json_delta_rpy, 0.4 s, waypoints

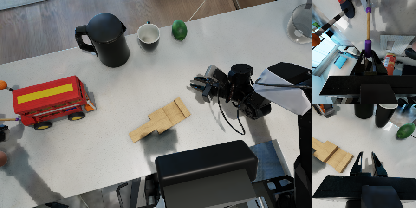R 420 -141 91, 57 65 -50, 76 -65 0, 23. L 407 601 116, 54 19 -82, -80 42 -43, 16. Camera 169 52 816, 26 -5 -96, -18 -98 0

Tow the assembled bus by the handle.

{"right": {"position": {"x": 0.1, "y": -0.2, "z": -0.1}, "grip": 0.22}, "left": {"position": {"x": -1.3, "y": 9.0, "z": -9.5}, "rotation": {"roll": -6.9, "pitch": -0.8, "yaw": -0.2}, "grip": 0.00}}
